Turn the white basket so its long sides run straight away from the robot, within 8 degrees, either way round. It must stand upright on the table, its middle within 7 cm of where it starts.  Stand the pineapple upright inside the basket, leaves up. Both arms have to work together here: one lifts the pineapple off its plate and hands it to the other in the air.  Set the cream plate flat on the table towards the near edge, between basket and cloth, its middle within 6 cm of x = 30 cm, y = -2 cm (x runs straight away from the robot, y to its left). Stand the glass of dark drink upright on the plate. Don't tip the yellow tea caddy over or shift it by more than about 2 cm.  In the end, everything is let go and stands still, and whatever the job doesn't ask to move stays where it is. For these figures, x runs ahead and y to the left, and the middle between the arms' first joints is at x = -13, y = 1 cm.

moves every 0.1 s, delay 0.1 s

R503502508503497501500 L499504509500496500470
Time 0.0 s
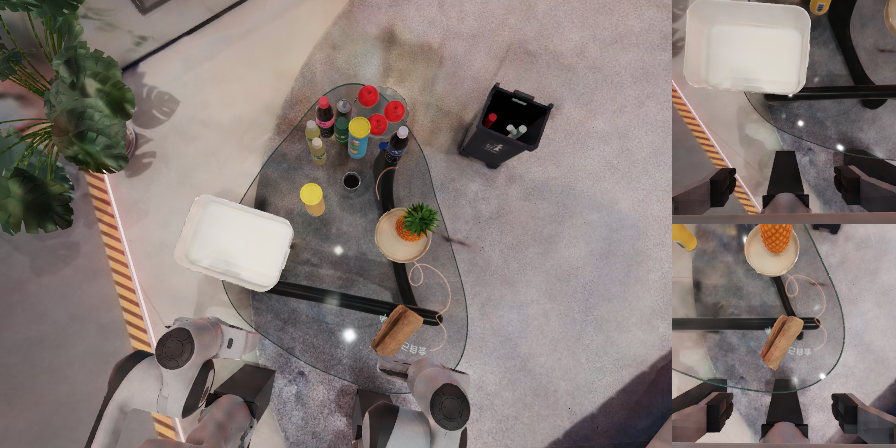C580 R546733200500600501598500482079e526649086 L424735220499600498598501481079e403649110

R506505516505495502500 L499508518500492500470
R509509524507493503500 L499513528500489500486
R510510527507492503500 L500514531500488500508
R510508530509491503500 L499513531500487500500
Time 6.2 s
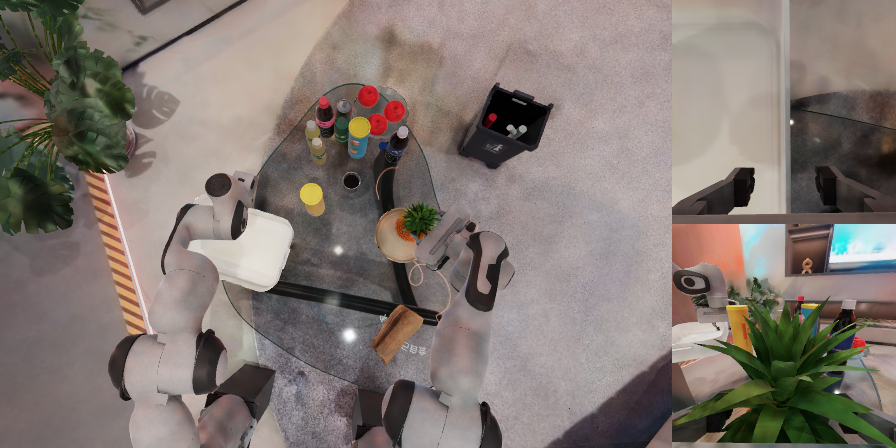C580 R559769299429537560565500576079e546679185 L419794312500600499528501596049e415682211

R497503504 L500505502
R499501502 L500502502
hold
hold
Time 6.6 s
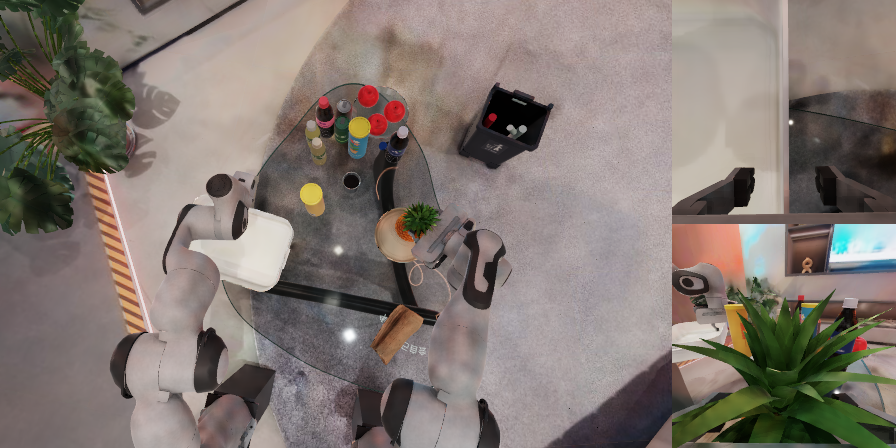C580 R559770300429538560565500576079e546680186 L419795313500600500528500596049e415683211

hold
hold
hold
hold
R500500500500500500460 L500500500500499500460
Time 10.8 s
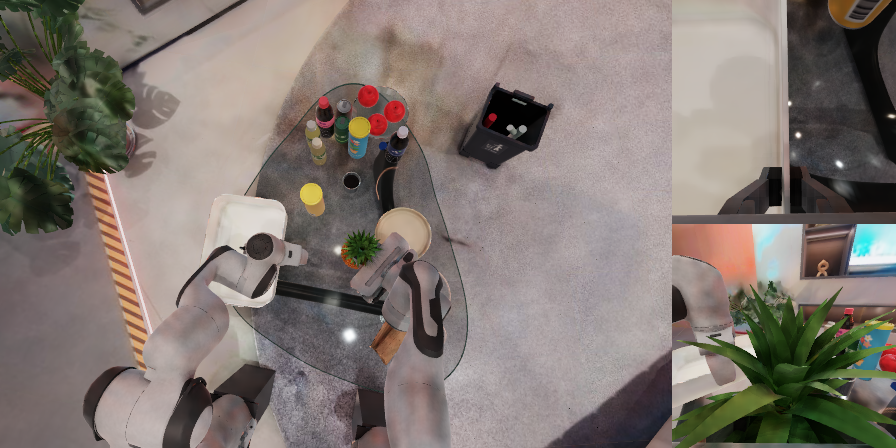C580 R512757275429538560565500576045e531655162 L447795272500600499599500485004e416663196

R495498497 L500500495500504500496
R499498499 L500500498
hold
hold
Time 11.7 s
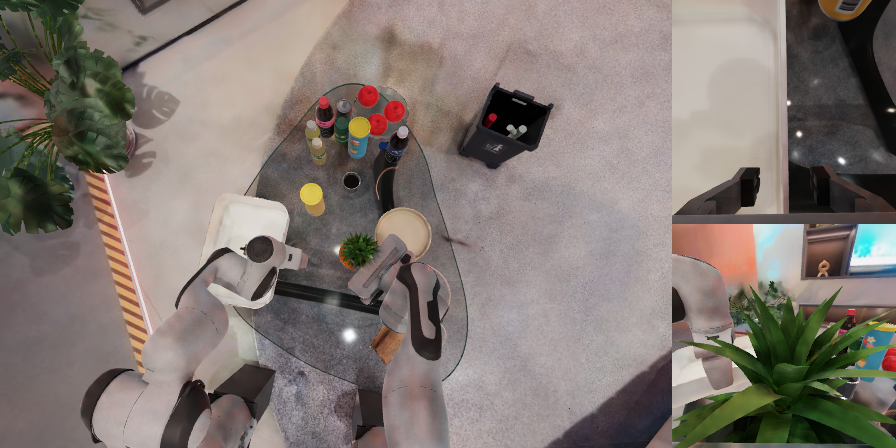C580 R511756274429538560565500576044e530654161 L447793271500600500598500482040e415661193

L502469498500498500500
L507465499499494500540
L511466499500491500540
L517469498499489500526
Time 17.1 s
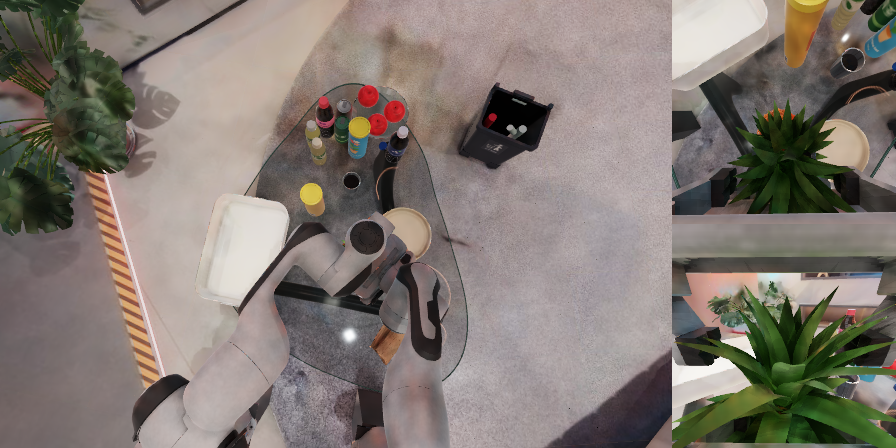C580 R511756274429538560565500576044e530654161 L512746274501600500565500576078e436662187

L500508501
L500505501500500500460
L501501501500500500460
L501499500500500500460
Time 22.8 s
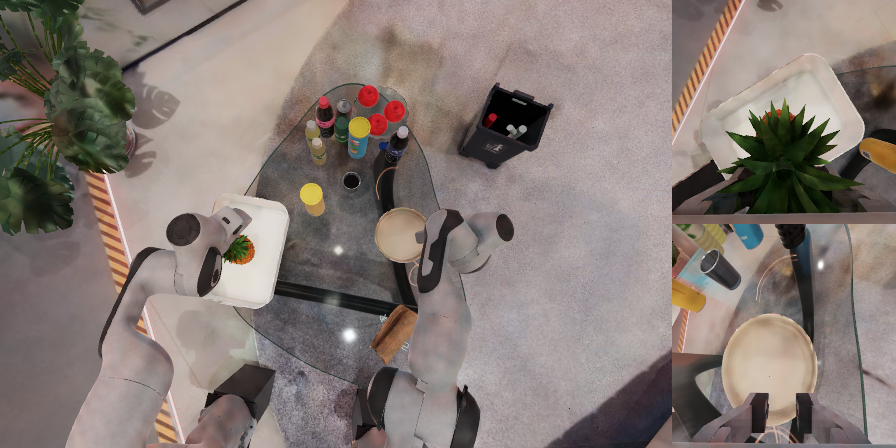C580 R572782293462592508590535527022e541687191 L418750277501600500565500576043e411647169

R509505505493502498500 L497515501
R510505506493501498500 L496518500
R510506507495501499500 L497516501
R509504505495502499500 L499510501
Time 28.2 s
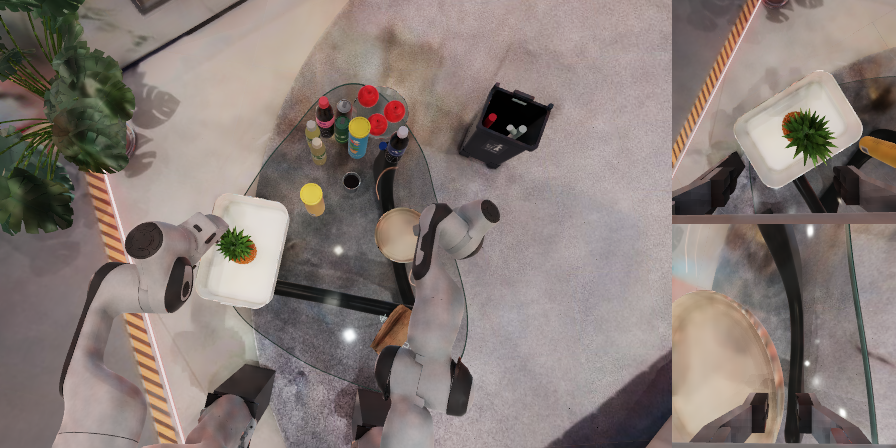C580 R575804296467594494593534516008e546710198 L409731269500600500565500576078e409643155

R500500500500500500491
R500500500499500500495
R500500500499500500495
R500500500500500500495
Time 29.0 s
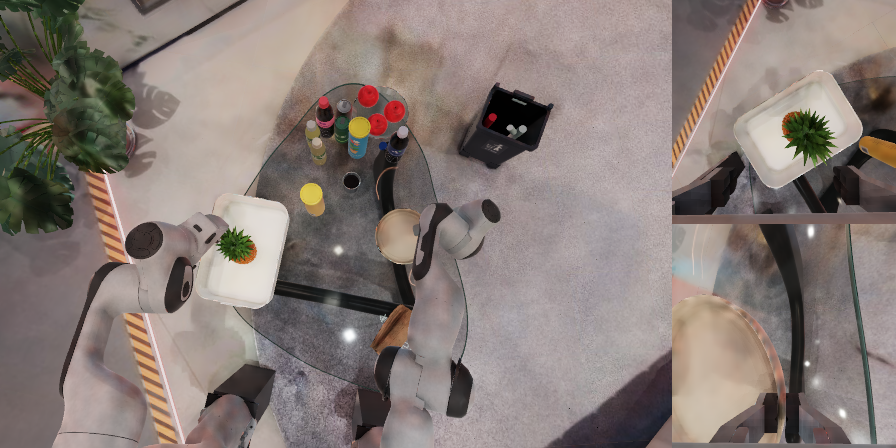C580 R574800295466594494592534517006e544706197 L409731269500600500565500576078e409643155

R480485484499494500495
R476488482500492500495
R473493480500492500495
R473495479500492499495
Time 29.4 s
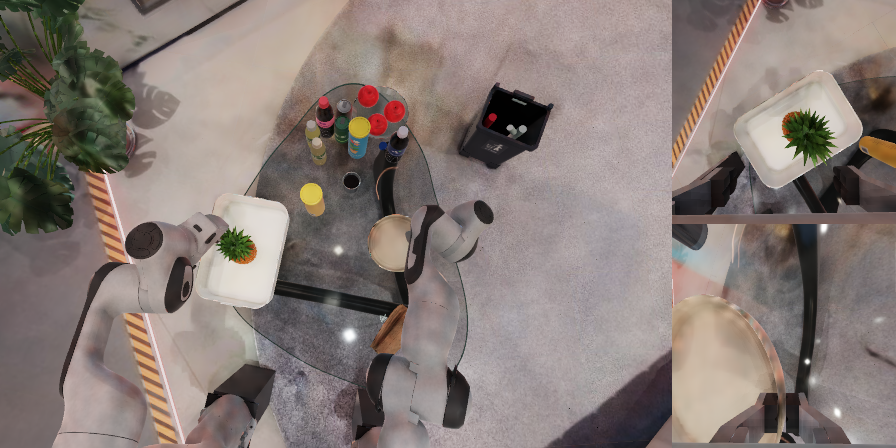C580 R565795289467594490590535527006e538696195 L409731269500600500565500576078e409643155

R473496479500491499495
R473497478500491500495
R473497478500491500495
R474498479500491500495
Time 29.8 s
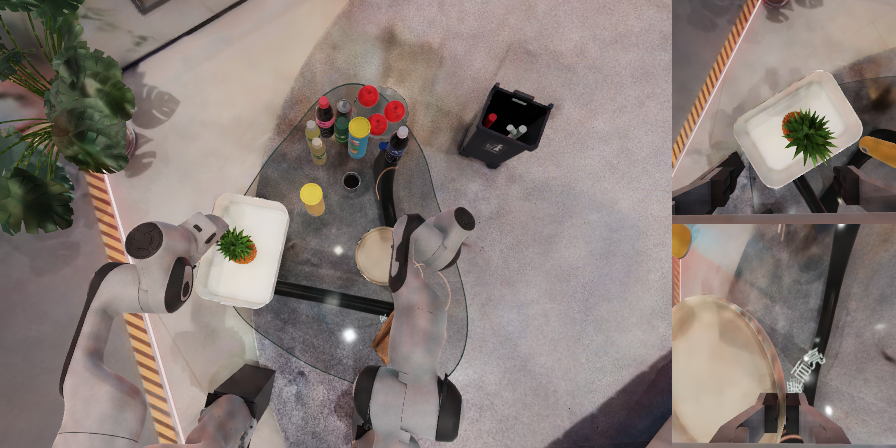C580 R553795281469594485585535539006e532687191 L409731269500600500565500576078e409643155

R473498479500491500495
R473498479500492500495
R474498478500492500495
R473498478500492500495
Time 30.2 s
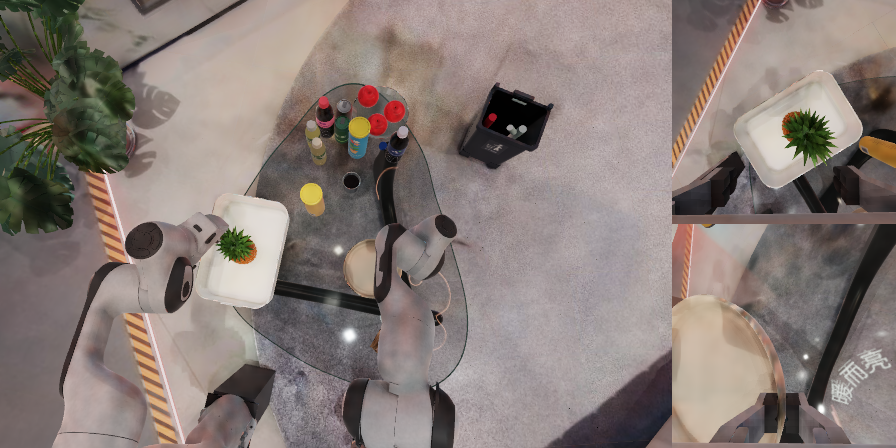C580 R540795272471594481579535550006e526680187 L409731269500600500565500576078e409643155

R473499479500492500495
R473500480500491499495
R473500479500491499495
R473500479500492500495
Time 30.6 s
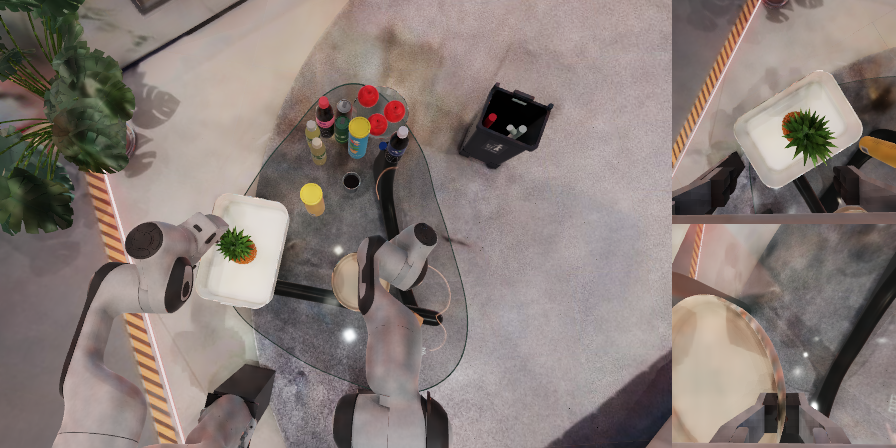C580 R529795264474594477572535560006e522675183 L409731269500600500565500576078e409643155

R474501479500492500495
R476502480500492500495
R485501488500495500495
R487502489500496500495
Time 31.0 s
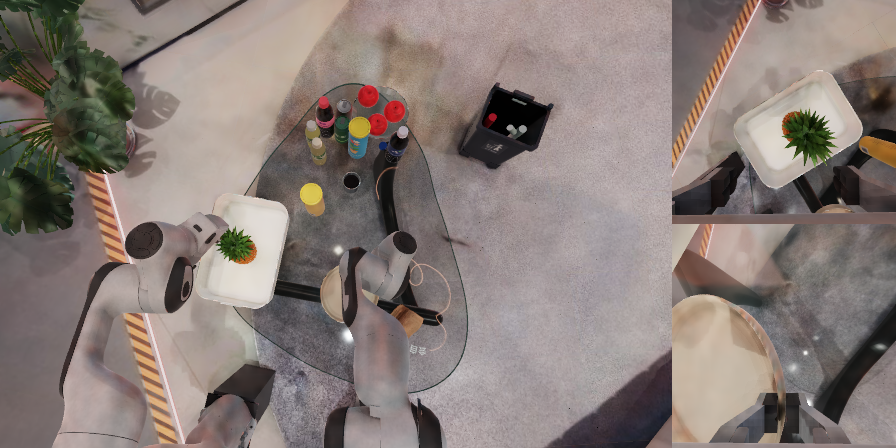C580 R520797258476594475566535566006e519672180 L409731269500600500565500576078e409643155

R489504489500496500495
R487505488500496500495
R488505491501497499495
R493504494
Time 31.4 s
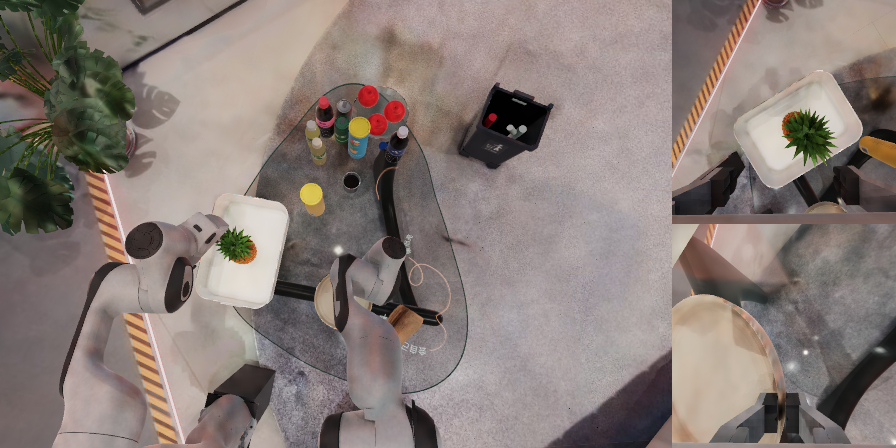C580 R515799254477594474563534570006e517671179 L409731269500600500565500576078e409643155

R495504494500498500495
R495504495
R496504497
R497504498500499500495
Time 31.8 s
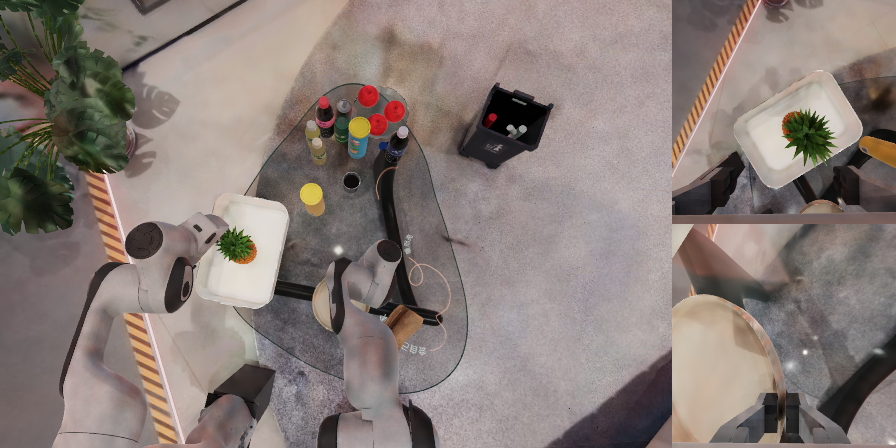C580 R514801252478594474562534571006e516672179 L409731269500600500565500576078e409643155

R497505498
R498505498
R498506498
R498504498
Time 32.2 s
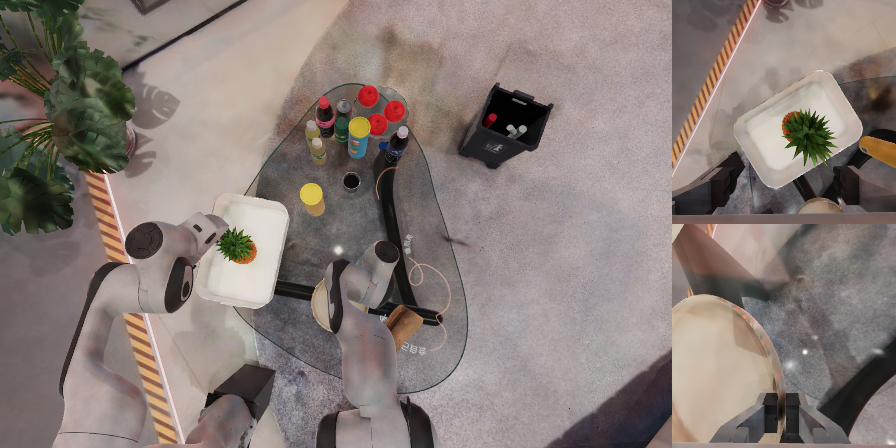C580 R513804252478594474562534571006e516672180 L409731269500600500565500576078e409643155

hold
hold
hold
hold
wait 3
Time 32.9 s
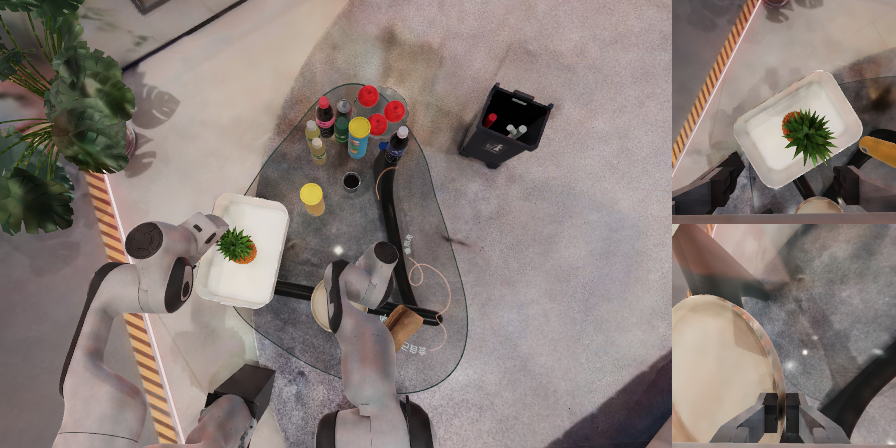C580 R513804252478594474561534571006e516673180 L409731269500600500565500576078e409643155

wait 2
R500500500500499500518
R500500500500499500518
R501495502500500500518
R503491503
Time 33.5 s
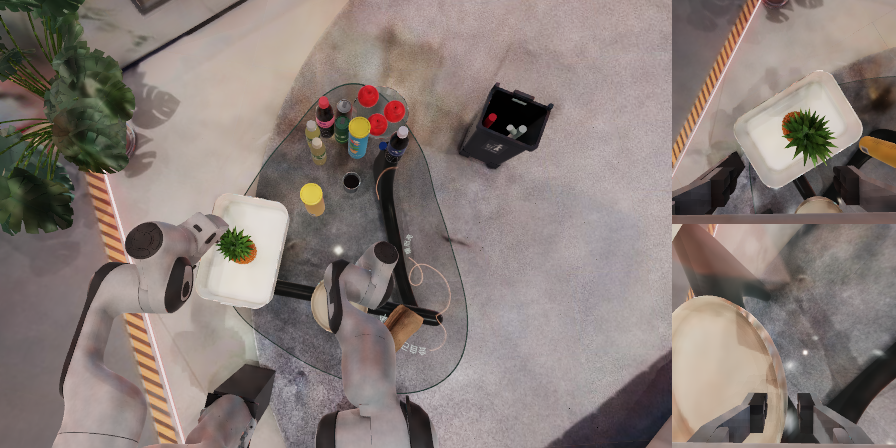C580 R512803252478594474561534572025e516672179 L409731269500600500565500576078e409643155

R505484507501500500500
R506480510502500501500
R505482519505501504540
R505486524508502506540
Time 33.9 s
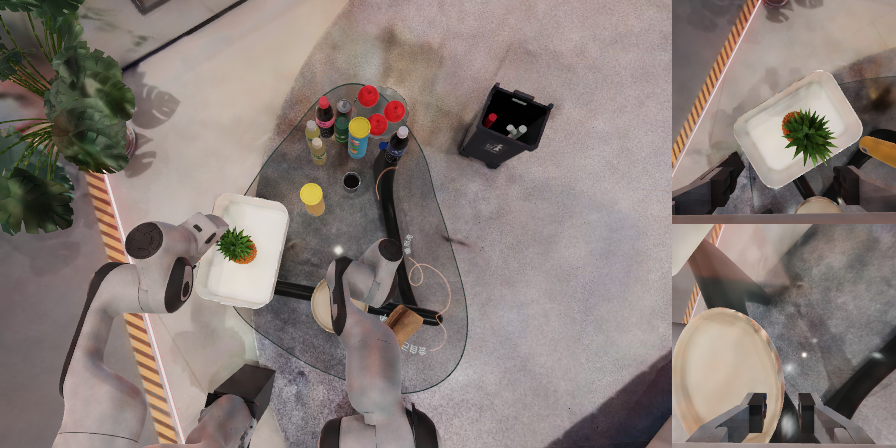C580 R514795256475594478560533572037e518670178 L409731269500600500565500576078e409643155

R504493531513504508540
R502497534515504509520
R500498536516504510507
R501498537515504511500
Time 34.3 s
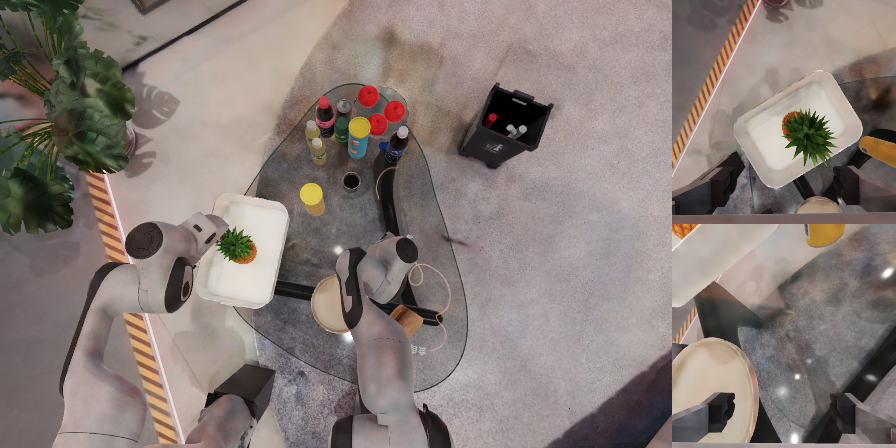C580 R515792270462592498560527575076e524670179 L409731269500600500565500576078e409643155

R502498537516504511500
R502498536516504511500
R501498537516504511500
R501499537516504511500
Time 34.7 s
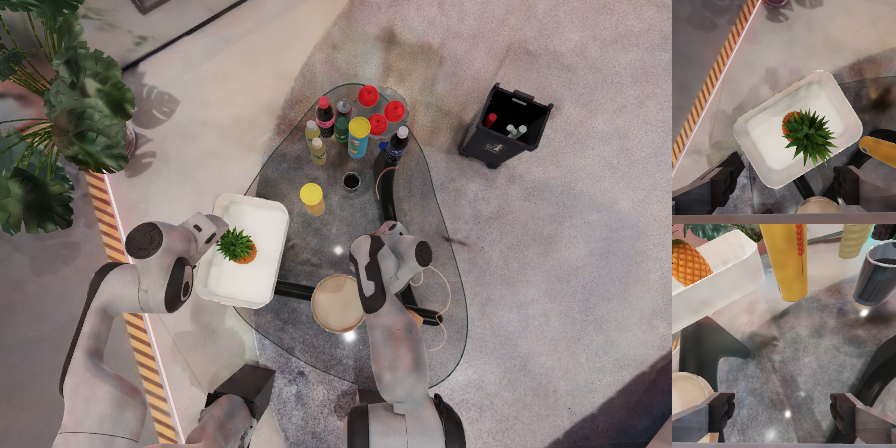C580 R516789285448583521561519577076e530674183 L409731269500600500565500576078e409643155

R502498537516504510500
R502498536516505510500
R500497536516505510500
R501498537516504511500
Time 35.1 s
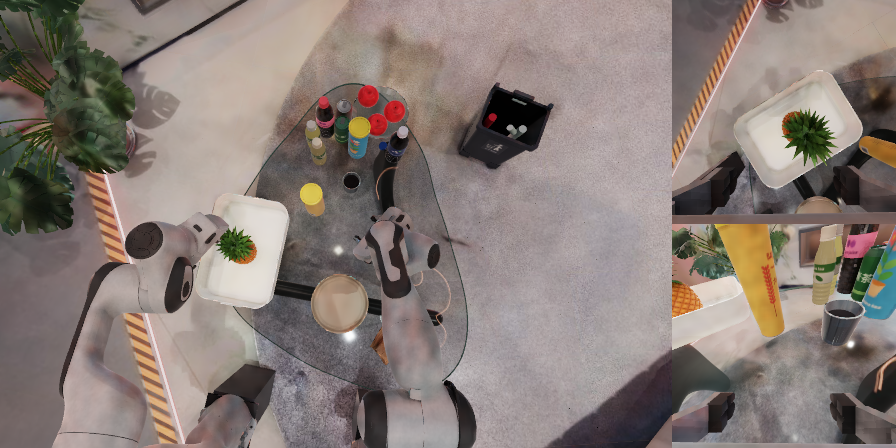C580 R517787299438567542564511576076e537681188 L409731269500600500565500576078e409643155

R502501537515504510500
R503502537514504510500
R502504534512504508500
R500505528509502506500
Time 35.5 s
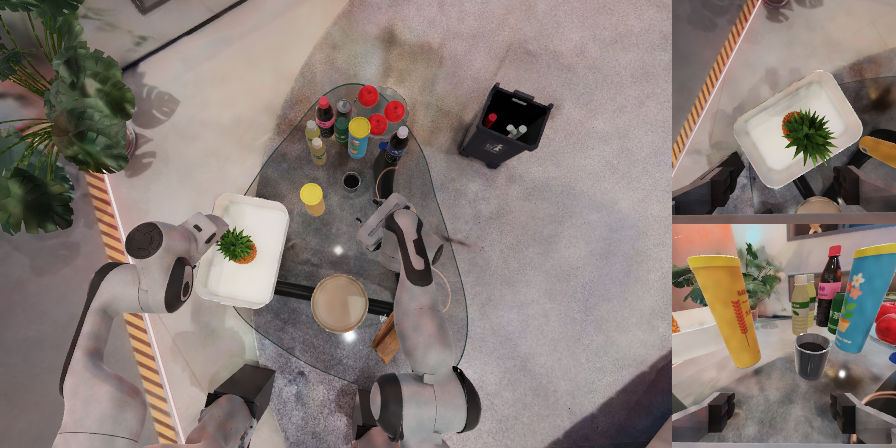C580 R518786315433546558567504574076e543692193 L409731269500600500565500576078e409643155

R500505520506502504500
R500504516505502504500
R501504514505502503500
R501505512504501502500
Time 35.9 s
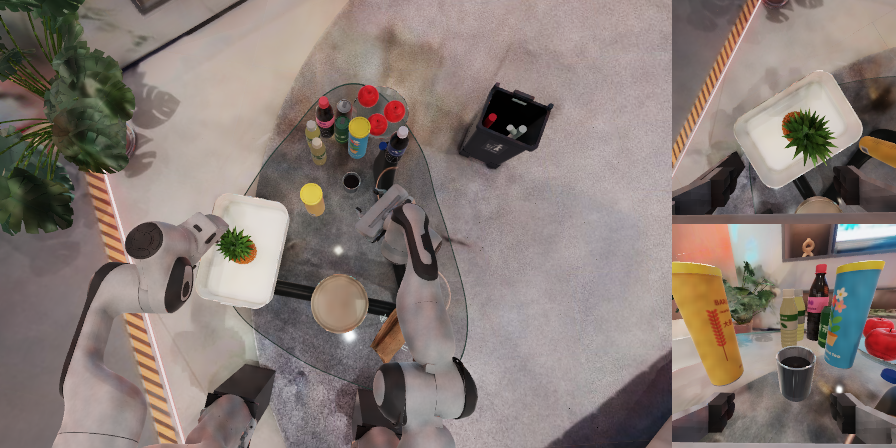C580 R518786321432539562568502573076e544699195 L409731269500600500565500576078e409643155

R501505509503500502500
R500503508502500502500
R501503507502501502500
R500505507
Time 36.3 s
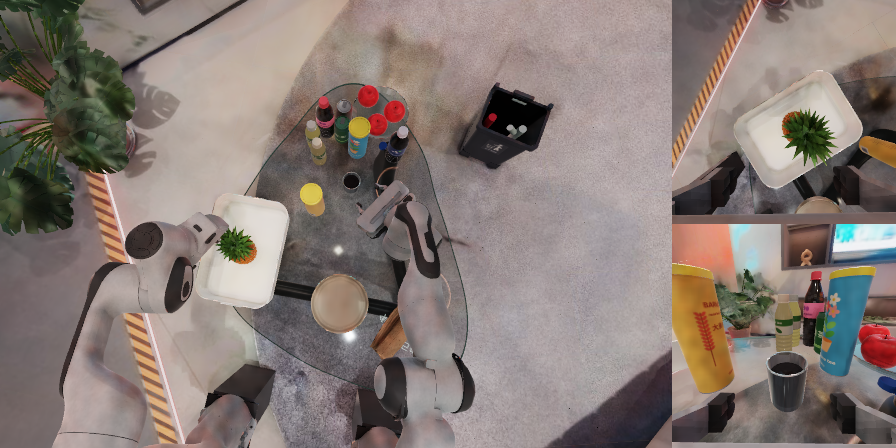C580 R519787324431534564569501573076e545704197 L409731269500600500565500576078e409643155

R499505507502501501500
R500504508503501502500
R500504505
R500504501
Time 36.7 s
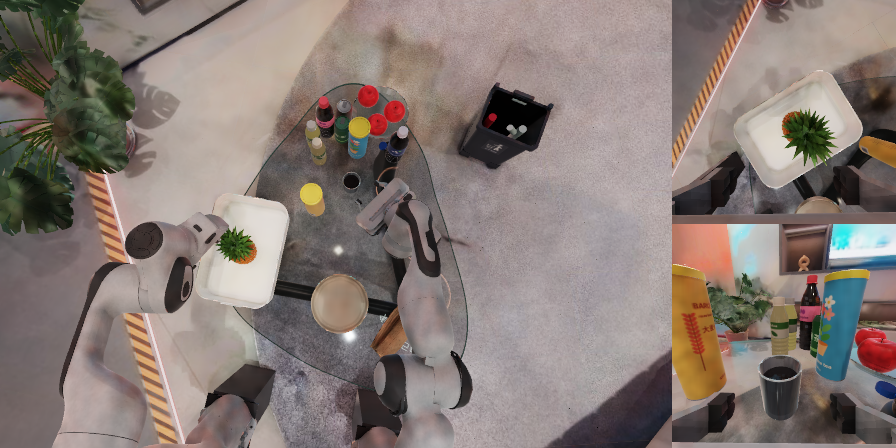C580 R519787327431531566569500572076e545707197 L409731269500600500565500576078e409643155

R500503500
R499502500
R500503500
R500503499
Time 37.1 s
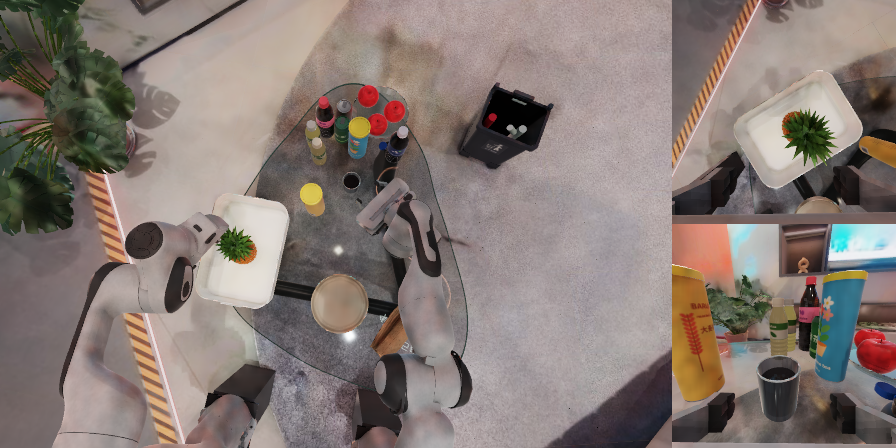C580 R519787327431530566569500572076e545708197 L409731269500600500565500576078e409643155

R500503499
R500503499
R500503499
R500503499
R500503500
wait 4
R492504505499499499500
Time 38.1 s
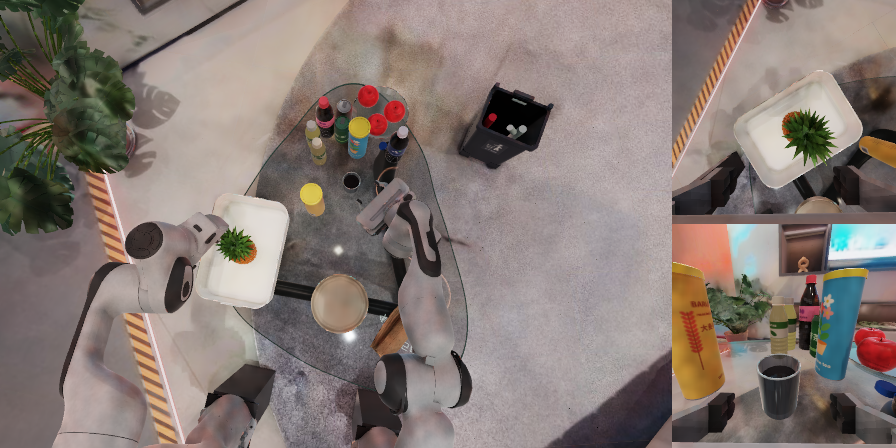C580 R519788327431531566569500572076e544710198 L409731269500600500565500576078e409643155

R485506510499498499500
R480508514
R483507514
R491505510500499500500
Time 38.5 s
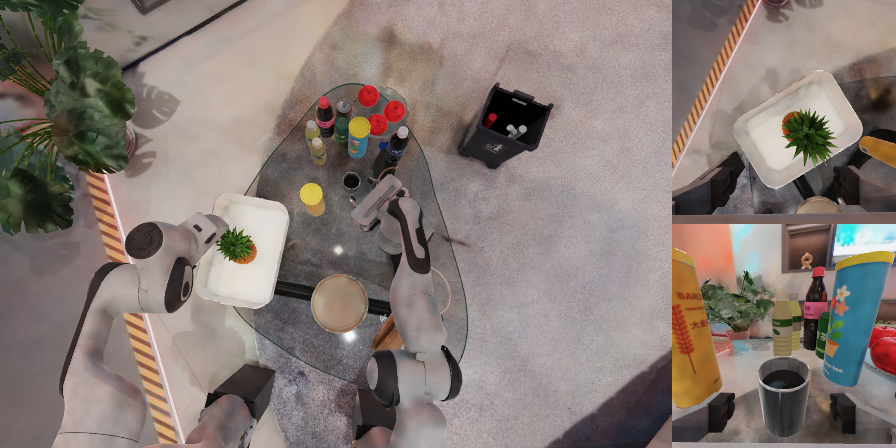C580 R512791331430532564568500573076e541714199 L409731269500600500565500576078e409643155

R493503509
R493503508
R493503506
R494503505
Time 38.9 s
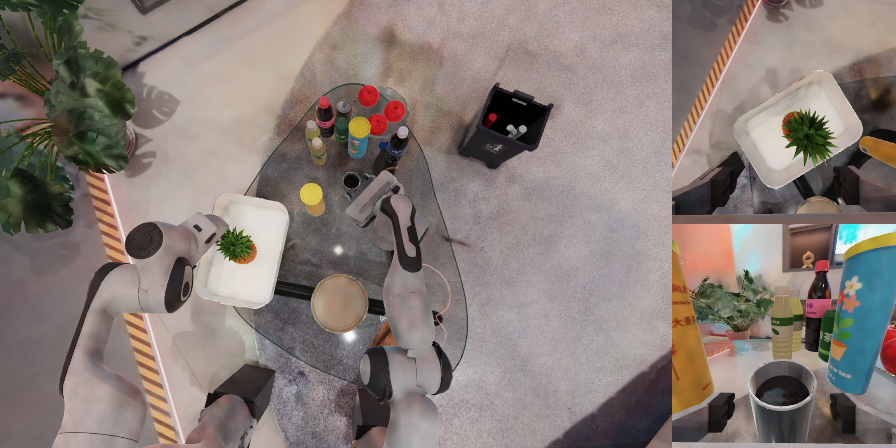C580 R509792334430532564567500574076e538721200 L409731269500600500565500576078e409643155

R496502505
R497502504
R495502504
R496502505
